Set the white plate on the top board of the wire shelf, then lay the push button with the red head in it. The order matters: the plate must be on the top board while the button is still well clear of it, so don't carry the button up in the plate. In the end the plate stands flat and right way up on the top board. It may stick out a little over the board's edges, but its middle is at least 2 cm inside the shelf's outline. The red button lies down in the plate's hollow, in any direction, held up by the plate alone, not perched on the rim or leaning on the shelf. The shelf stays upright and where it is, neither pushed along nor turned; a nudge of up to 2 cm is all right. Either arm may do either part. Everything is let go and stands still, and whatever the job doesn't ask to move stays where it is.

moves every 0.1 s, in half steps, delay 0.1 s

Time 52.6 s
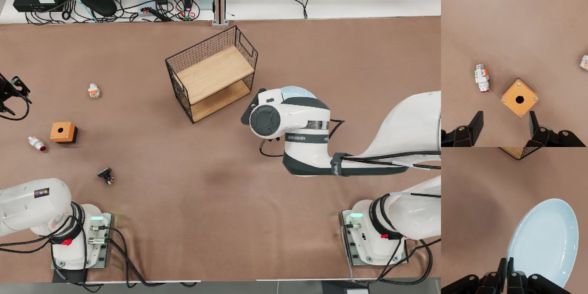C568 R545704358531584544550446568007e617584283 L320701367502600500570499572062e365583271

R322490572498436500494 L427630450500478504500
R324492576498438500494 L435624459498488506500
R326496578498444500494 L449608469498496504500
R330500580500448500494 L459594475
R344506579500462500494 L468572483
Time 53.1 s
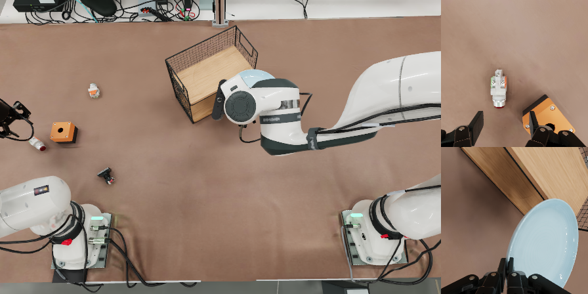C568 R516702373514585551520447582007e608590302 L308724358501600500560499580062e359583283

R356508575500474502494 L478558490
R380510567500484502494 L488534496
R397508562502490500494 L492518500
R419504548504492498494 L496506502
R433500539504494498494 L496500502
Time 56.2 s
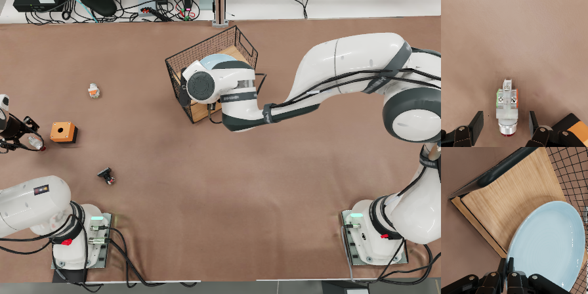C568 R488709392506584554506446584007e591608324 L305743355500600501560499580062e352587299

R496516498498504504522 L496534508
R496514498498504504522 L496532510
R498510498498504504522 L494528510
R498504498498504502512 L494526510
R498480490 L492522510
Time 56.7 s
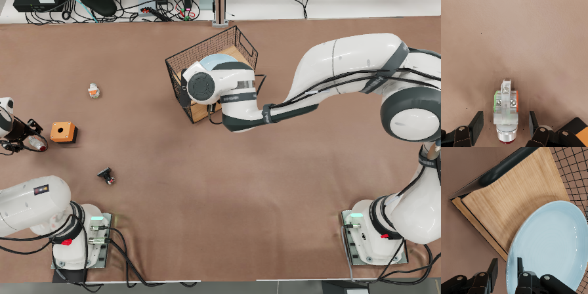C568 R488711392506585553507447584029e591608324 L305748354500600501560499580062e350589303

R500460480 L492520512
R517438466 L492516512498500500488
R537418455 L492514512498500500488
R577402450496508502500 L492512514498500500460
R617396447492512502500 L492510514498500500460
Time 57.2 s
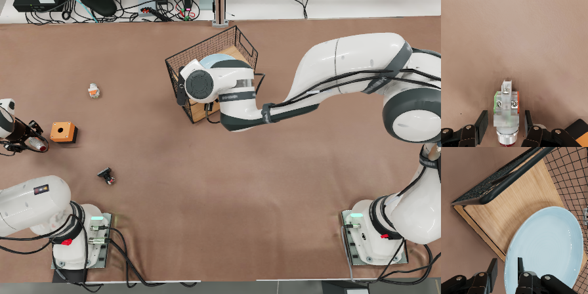C568 R486705390504585553509447584029e592606322 L305749354500600501560500580051e350589304

R663400454482522504500 L492510514498500500460
R693408460474530505500 L494508512498500500466
R711422471466538509500 L496508508498500500468
R715434475464542513500 L498506504498500500468
R713446479464546513500 L500492504498500500468
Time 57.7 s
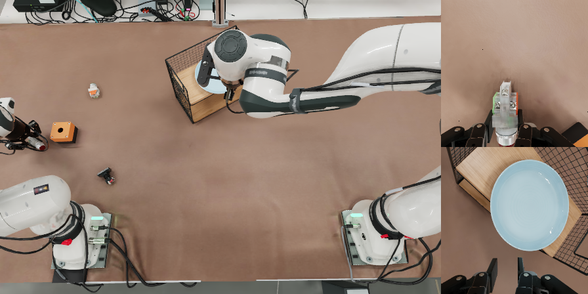C568 R509689387507593537527463589029e607592310 L304749355500600501561500580032e350590305

R709454479464546515500 L504476504
R696464480466544513500 L516450506
R683468478468542511500 L530426507
R657474475472534509500 L556394511
R635478473476528509500 L578370514
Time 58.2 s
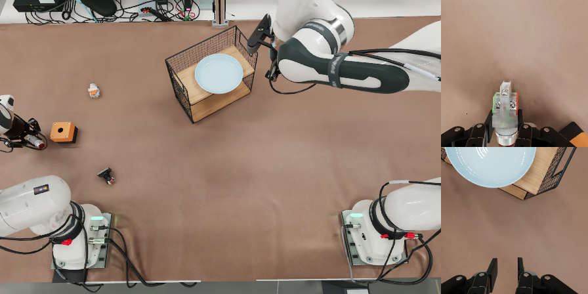C568 R543680389504599512555488583029e618585294 L305746357500600500561500579032e351589302

R607484470480522508500 L606350516500508500490
R589488468484516508500 L626344515502516502490
R559492465490510506500 L642348511502522502490
R537496465494504504500 L650354507502524504490
R523496462 L650366505500526504490
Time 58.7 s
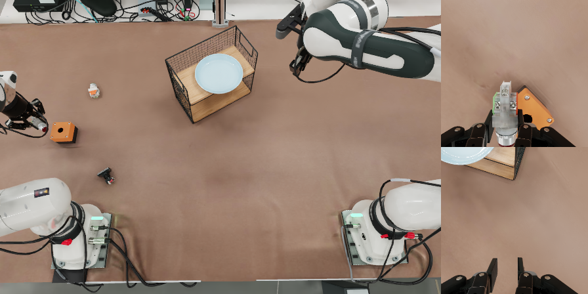C568 R559678390501600502565498576029e621584290 L323723366502600500567499574032e361583283

R517498462 L650376505500528506490
R515496462 L650384509500528506490
R515496464 L650388515500528504490
R517494470 L652392521502528502490
R514494480 L653396525500528500490
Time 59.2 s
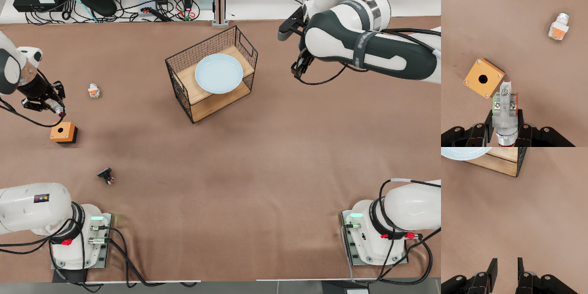C568 R560678388500600500565500576029e621584288 L352703372500600500581500558032e368583267

R510494490 L655404527500528500490
R504496496 L657408527500528502490
L657414529500530502490
R494502504 L659422532498530502490
R494502506 L661432538496528502490
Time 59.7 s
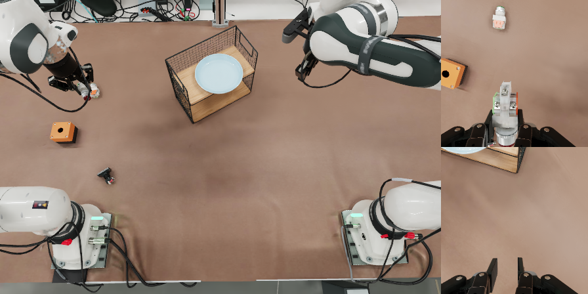C568 R562677385501600501565499576029e622583284 L383686379500600502592499538032e370583266

R494502506 L663442544494528502490
R496502506 L665452550494528502490
R496502506 L667460552494528502490
R494502506 L667466554494526502490
R494502506 L667470554494526502490
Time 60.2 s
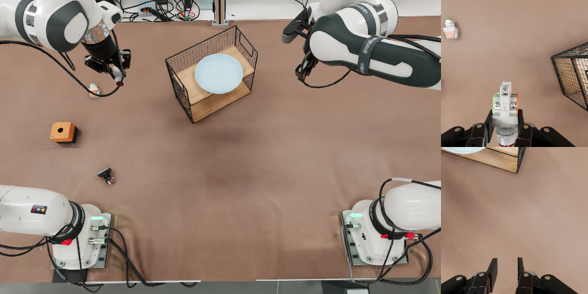C568 R562677385501600501565499576029e622583284 L416677387501600503599498516032e373583277

R494502506 L663478558496524504490
R494502506 L661484560496524508490
R494502506 L657496563498522510490
R494500506 L659504565500522512490
R496498506 L659520567502518510490
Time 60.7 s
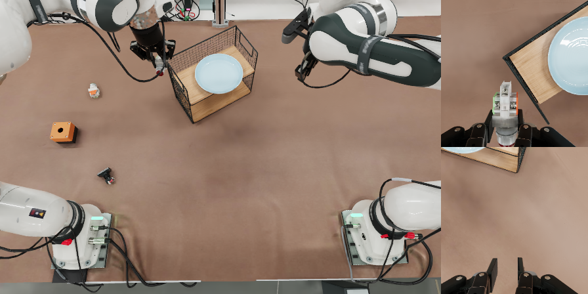C568 R562678385500600500565500576029e622583284 L450675395504600500600496496032e380587298

R496498504 L659530569502516510490
L651550567502508510490
L643562565502502510490
L619576559504498510490
L597584554504496512490
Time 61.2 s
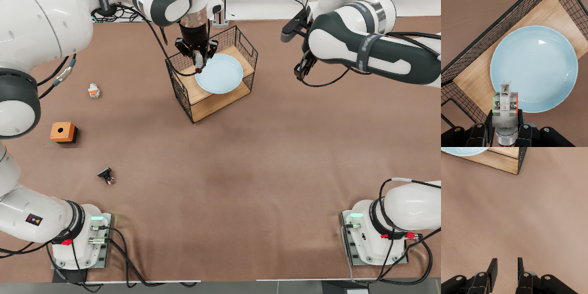C568 R561678386500600500565500576029e622583285 L480685403505600498599495485032e393601321

L563580545506494512490
L539572537508494512490
L517550530510494512490
L505532526512494510490
L498508522512494510490
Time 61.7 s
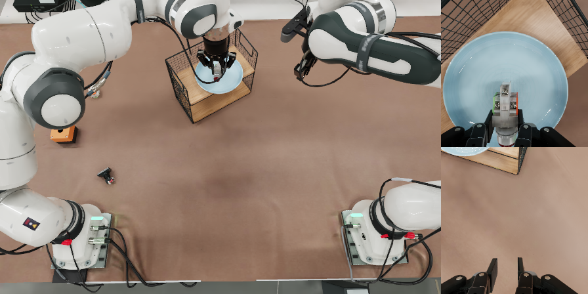C568 R561678386500600500565500576029e622583285 L493703407504600495599495485032e403615331

L494494520512494510490
L492484518514496510490
L494484518514496510490
L492484516512496510490
L492486516512496510490
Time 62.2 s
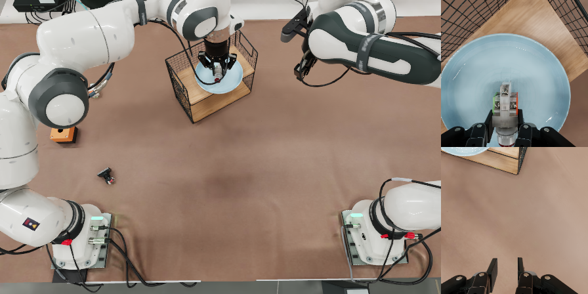C568 R561678386500600500565500576029e622583285 L493705408504600495599496486032e404617332

L494486510510496508490
L494490504506498506490
L492494500
L490496498
L490496498
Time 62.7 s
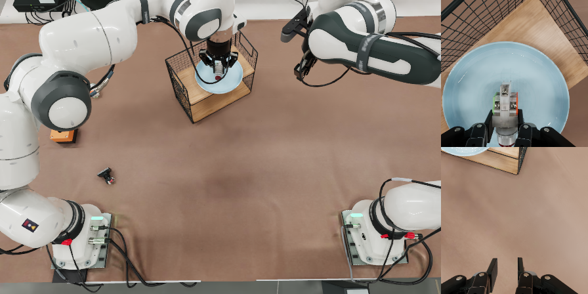C568 R561678386500600500565500576029e622583285 L493703410500600500599500488032e405617331

L492496498
L496496498
L496496496
L498496498
L498498498
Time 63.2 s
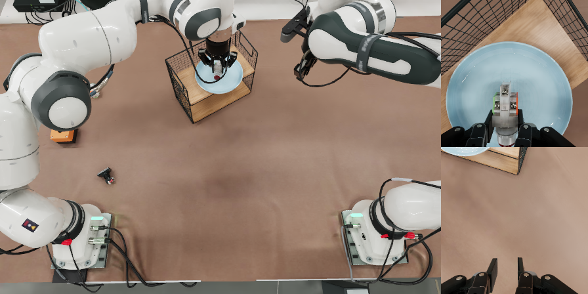C568 R561678386500600500565500576029e622583285 L493703410500600500599500488032e405617331

hold
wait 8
L500506500
L504508504
L506512508
L510516512
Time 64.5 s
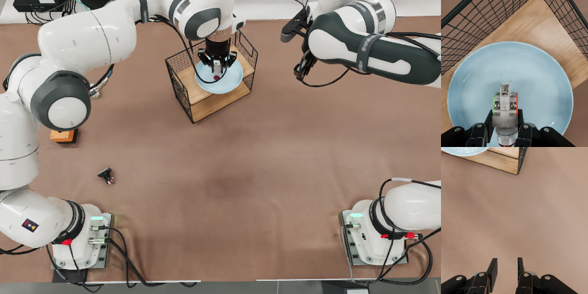C568 R561678386500600500565500576029e622583285 L492703410499600500599501488032e405617331

L512520514
L514524516
L516528518
L518528520
L518528522
L520524522
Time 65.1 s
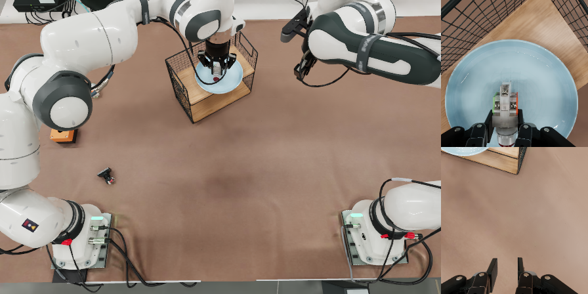C568 R561678386500600500565500576029e622583285 L492705410499600499599501488032e405618332

L522522522
L521518524
L521516524
L521514524
L521510524504502496528
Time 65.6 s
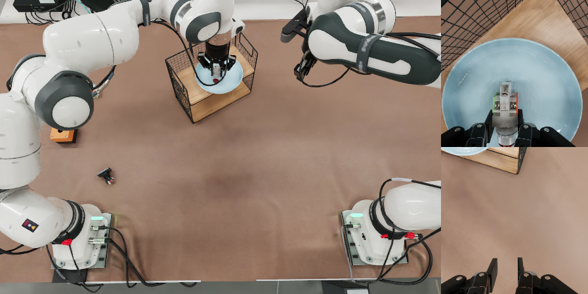C568 R561678386500600500565500576029e622583285 L491707410498600498599502488032e406618332

L521508524504502496528
L521506524504502496528
L520504520504502498521
L520486518504502498508
L518468516
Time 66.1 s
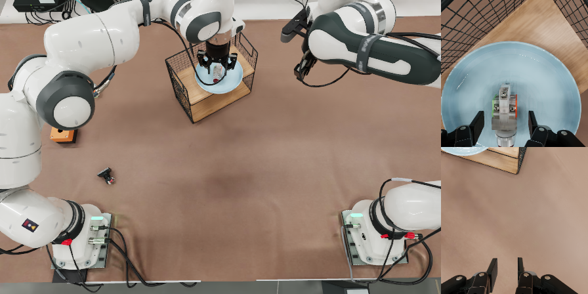C568 R561678386500600500565500576029e622583285 L492707411499600499599501488060e406619333

L516440512
L510418504
L492398484
L477384465
L457390445
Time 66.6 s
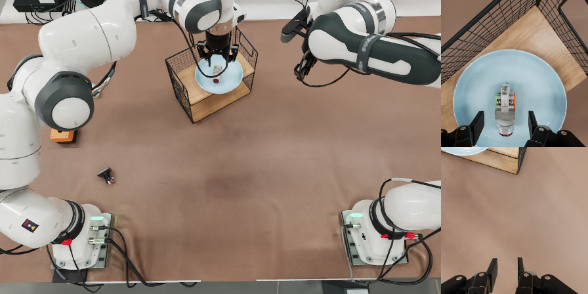C568 R561678386500600500565500576029e622583285 L493696412500600501599501488060e405617331

L444402429
L438426423
L438446423494500500500
L453470441494500498500
L473488457494500498500
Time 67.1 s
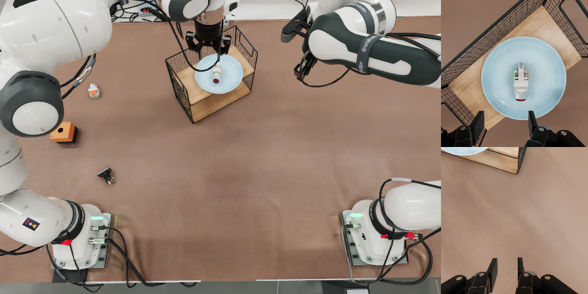C568 R561678386500600500565500576029e622583285 L485680404498600503599502488060e399605323

L489500472494502496500
L500504480494502494500
L504502484494502494500
L506498488496500492500
L504496492498500494500
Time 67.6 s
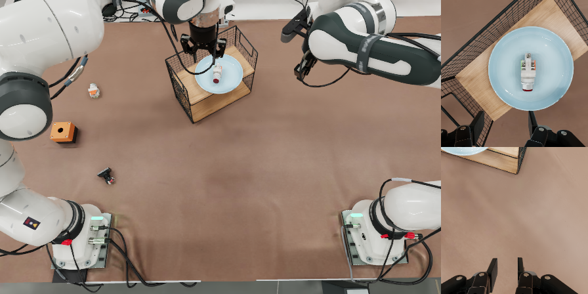C568 R561678386500600500565500576029e622583285 L482680401497600501599503488060e396601320

L502494494
L498494494
L500496496
hold
hold
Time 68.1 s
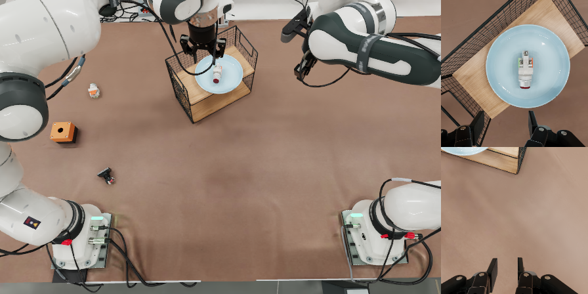C568 R561678386500600500565500576029e622583285 L482679400500600500599500488060e395600319

hold
hold
hold
hold
hold
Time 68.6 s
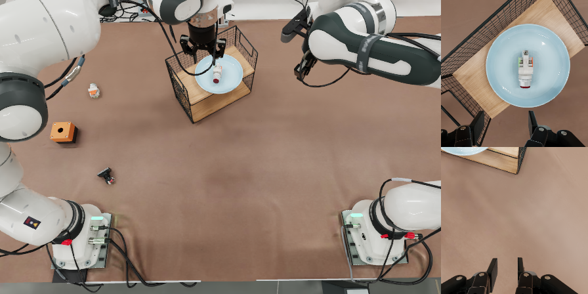C568 R561678386500600500565500576029e622583285 L482679400500600500599501487060e395600319

hold
hold
hold
hold
hold
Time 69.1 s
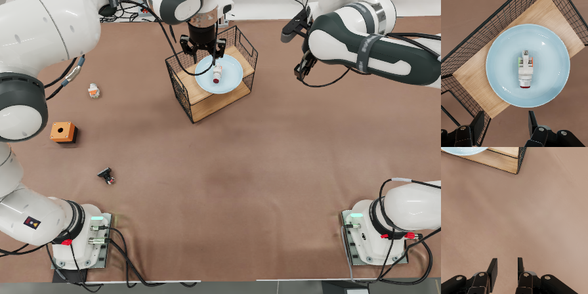C568 R561678386500600500565500576029e622583285 L482679400500600500599500487060e395600319

hold
hold
hold
hold
hold
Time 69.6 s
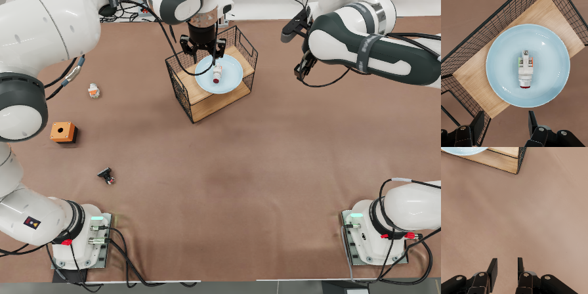C568 R561678386500600500565500576029e622583285 L482679400500600500599500487060e395600319

done
